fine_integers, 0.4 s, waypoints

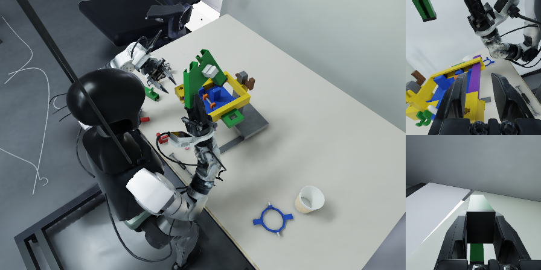R 200 -47 366, 9 44 89, 5 -90 44, 22. L 222 98 263, 2 -100 -8, -89 2 -46, 29. Camera -35 -357 824, 34 40 -85, 76 -65 0
19955,-4720,36588,-1601,-7043,-30316,2201,22186,9823,26343,10056,-16246,15133,2877

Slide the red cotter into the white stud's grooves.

19956,-4709,36586,-1594,-7065,-30302,0,19090,13041,15513,12853,-18818,10056,2760
